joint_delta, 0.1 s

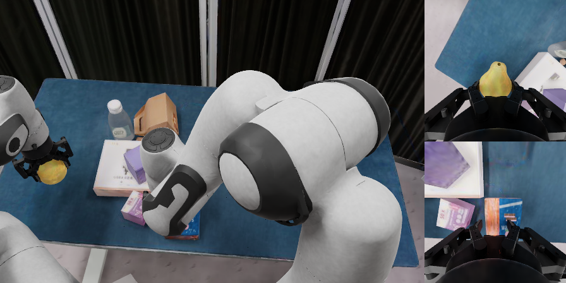R joints 17 13 28 -149 -18 160 10, 284 74 53, 0 0 -100, 12 -99 0, 62. L joints -34 -25 68 -161 41 144 -90, 322 406 121, -1 0 -100, 67 -74 0, 67. Camera -150 -105 1007, 58 9 -81, 15 -99 -1

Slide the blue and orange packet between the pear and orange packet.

R504508490497484510505510 L500500500500500500500478
